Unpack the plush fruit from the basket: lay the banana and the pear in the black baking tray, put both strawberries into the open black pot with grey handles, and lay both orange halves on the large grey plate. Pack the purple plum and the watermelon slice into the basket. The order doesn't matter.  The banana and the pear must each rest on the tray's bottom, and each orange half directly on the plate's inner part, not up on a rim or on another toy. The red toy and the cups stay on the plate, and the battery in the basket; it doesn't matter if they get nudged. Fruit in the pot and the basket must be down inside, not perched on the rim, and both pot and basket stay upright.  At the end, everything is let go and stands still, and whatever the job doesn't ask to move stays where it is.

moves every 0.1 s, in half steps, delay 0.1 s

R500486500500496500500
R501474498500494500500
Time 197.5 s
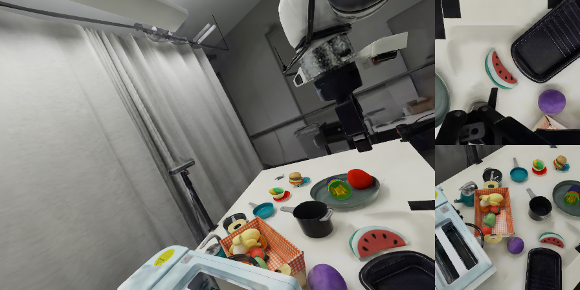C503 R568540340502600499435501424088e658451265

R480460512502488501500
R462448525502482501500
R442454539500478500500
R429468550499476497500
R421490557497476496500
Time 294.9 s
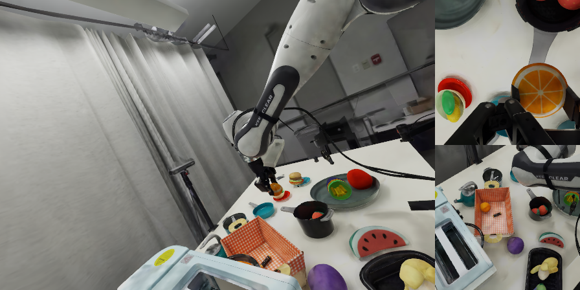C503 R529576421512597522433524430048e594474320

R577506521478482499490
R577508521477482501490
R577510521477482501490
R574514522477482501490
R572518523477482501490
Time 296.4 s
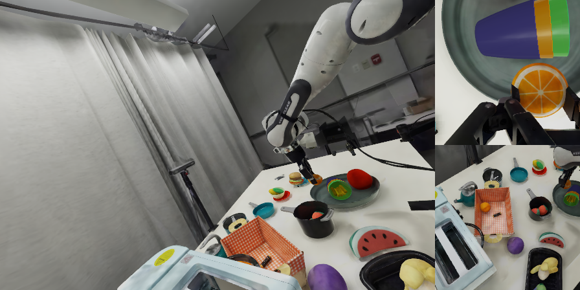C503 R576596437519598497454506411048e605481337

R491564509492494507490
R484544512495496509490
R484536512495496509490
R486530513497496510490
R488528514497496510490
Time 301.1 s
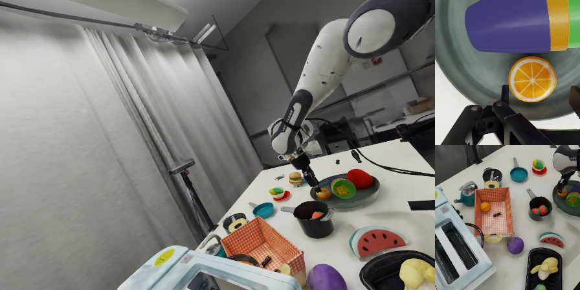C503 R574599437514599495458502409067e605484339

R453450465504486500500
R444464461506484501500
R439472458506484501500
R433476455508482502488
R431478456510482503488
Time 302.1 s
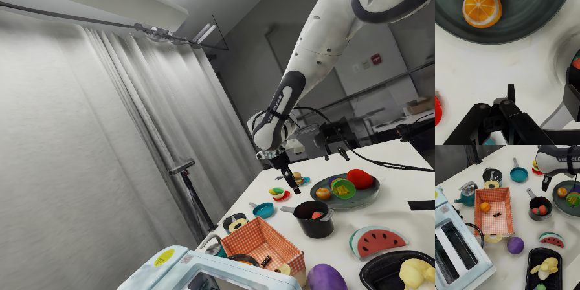C503 R548587424509600503476505403056e602475329

R425486453513486505500
R425488450513486505500
R425488453513486505500
R425490453513488505500
R425490455513488505500
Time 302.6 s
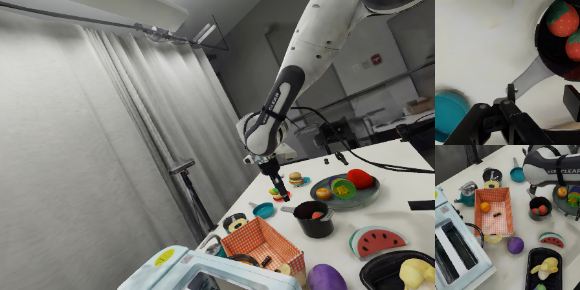C503 R532584415505599509486509401056e599473324

R423490454513488505500
R423492454513486505500
R422492455513486505500
R422494455512488507500
R421496457514488508500
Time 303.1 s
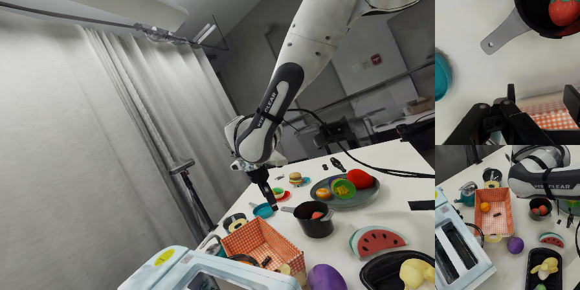C503 R515582405500599515497515401056e596472320

R418498458514488508500
R418500458512488507500
R415504459512486507500
R414508462512486507500
R409514467512486507500
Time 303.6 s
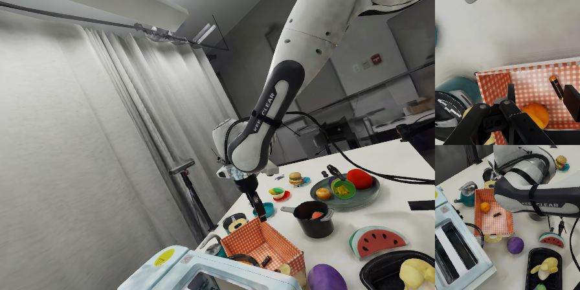C503 R502581396495598519506519402056e593472316

R405520469512488507500
R401526473514488508500
R424524486511492506500
R430530491510494507500
R435532499510494507500
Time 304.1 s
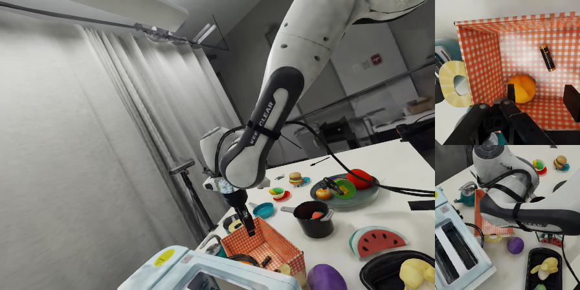C503 R488582388491597523514524404056e588475314

R438532501510494507500
R447528501508496507500
R455530503506496506500
R461530509506498506500
R465530510507498504500
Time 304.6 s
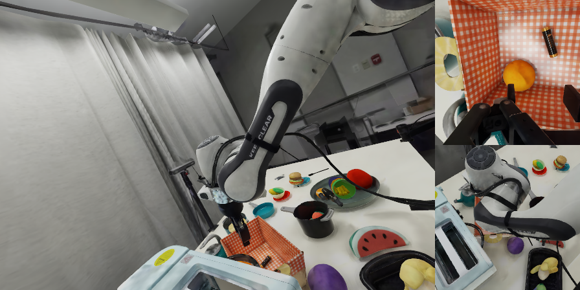C503 R482586386488596525518527405056e585479315

R467530510507498504500
R468530508506498506500
R468528508506498506500
R470528509506498506500
R473524508506498506500
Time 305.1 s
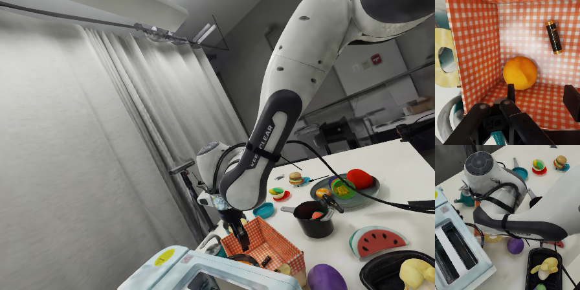C503 R479590387486596526520528406056e583482316

R476520507505498503500
R480516507
R480512507
R483510507
R484510505
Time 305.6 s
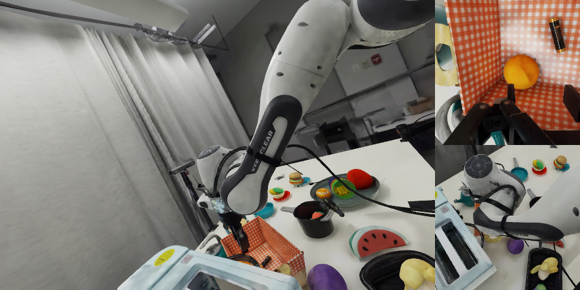C503 R478591387486595526520529406056e582483316

R485510506
R486510504
R489508503
R492504502
R496500500
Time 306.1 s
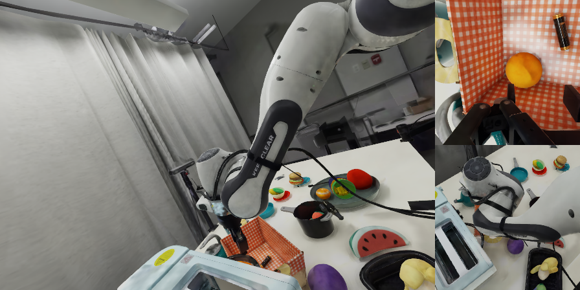C503 R476592388485595528521530407056e581485317

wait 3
R504498500
R504498500
R504498500
R504500500
R504500500
R504498500
R504508502
R500516504
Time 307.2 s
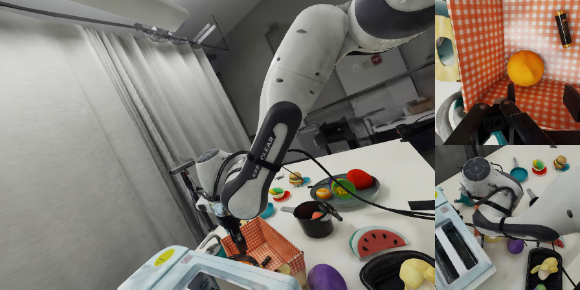C503 R475592388485595528520531407056e580485317

R497534510
R491552516
R487562520
R481566522
R479560523
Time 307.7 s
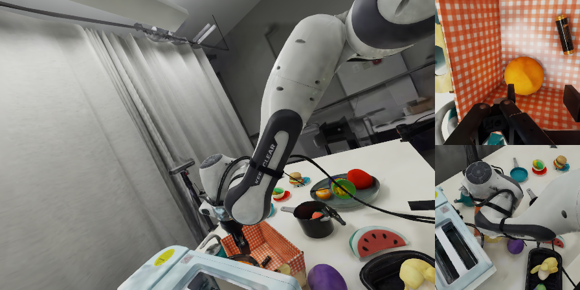C503 R476599389486595527520530407056e579489318

R479554523
R479546523
R481540522
R483532518
R484528516
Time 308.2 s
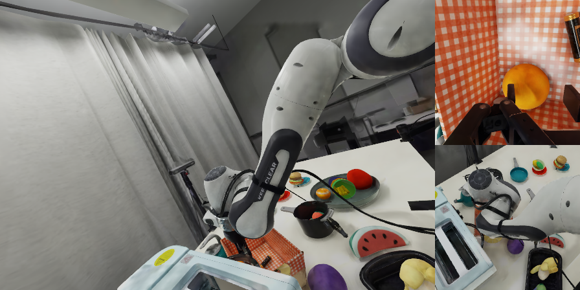C503 R475608391486595527519530406056e576495321

R485520515
R487516511
R491512509
R495508504
R499506497
